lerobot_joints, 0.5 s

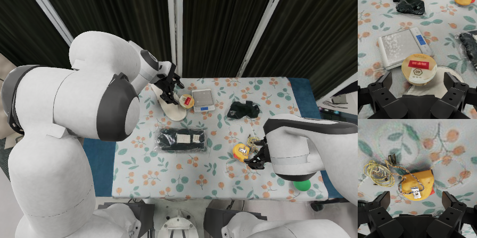R joints 16 -12 -26 -173 66 160 4, 301 -275 74, 22 36 -91, -84 54 0, 84. L joints -13 32 5 -112 -58 124 91, 558 38 71, -13 -65 -75, -98 20 0, 85. Camera 86 17 859, 40 2 -91, 6 -100 0
{"right_j1.pos": 15.7, "right_j2.pos": -11.8, "right_j3.pos": -25.9, "right_j4.pos": -172.8, "right_j5.pos": 66.0, "right_j6.pos": 160.4, "right_j7.pos": 4.2, "right_grip.pos": 99, "left_j1.pos": -13.2, "left_j2.pos": 32.5, "left_j3.pos": 5.0, "left_j4.pos": -112.2, "left_j5.pos": -57.7, "left_j6.pos": 124.3, "left_j7.pos": 90.8, "left_grip.pos": 100}

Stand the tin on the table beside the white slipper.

{"right_j1.pos": 15.7, "right_j2.pos": -11.8, "right_j3.pos": -25.9, "right_j4.pos": -172.8, "right_j5.pos": 66.0, "right_j6.pos": 160.4, "right_j7.pos": 4.2, "right_grip.pos": 100, "left_j1.pos": -13.0, "left_j2.pos": 33.4, "left_j3.pos": 5.0, "left_j4.pos": -111.0, "left_j5.pos": -56.4, "left_j6.pos": 123.7, "left_j7.pos": 89.5, "left_grip.pos": 100}
